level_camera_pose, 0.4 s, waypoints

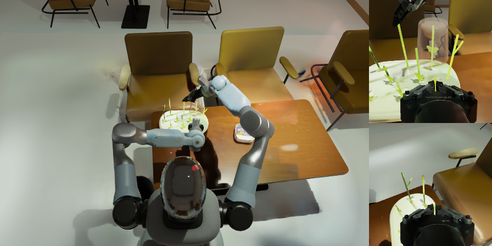R 6 1027 870, -65 73 23, 34 0 94, 4. L 90 1127 771, 7 63 77, 100 -1 -9, 5. Camera 1234, 1 83 56, 100 -1 0
R502757468435573523534500594004 L522782443507563577600499491005

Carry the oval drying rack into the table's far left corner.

R499758468433572519528500596000 L522783445501562579600500498000
